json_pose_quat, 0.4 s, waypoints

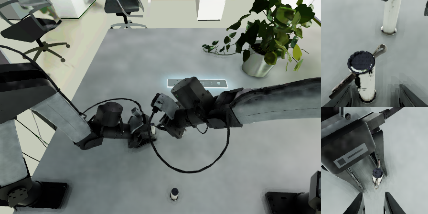R 219 14 93, 23 66 -71, 94 -34 -1, 22. L 227 54 13, 22 -85 -48, -97 -26 2, 47. Camera -80 -10 565, 62 5 -78, 5 -100 -3
{"right": {"position": [0.219, 0.014, 0.093], "rotation": [0.222, -0.759, -0.530, -0.306], "gripper": 0.022}, "left": {"position": [0.227, 0.054, 0.013], "rotation": [0.318, 0.685, -0.518, 0.401], "gripper": 0.047}}

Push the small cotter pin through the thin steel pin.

{"right": {"position": [0.211, -0.015, 0.140], "rotation": [0.217, -0.760, -0.526, -0.314]}, "left": {"position": [0.218, 0.102, 0.062], "rotation": [0.325, 0.669, -0.515, 0.426], "gripper": 0.052}}
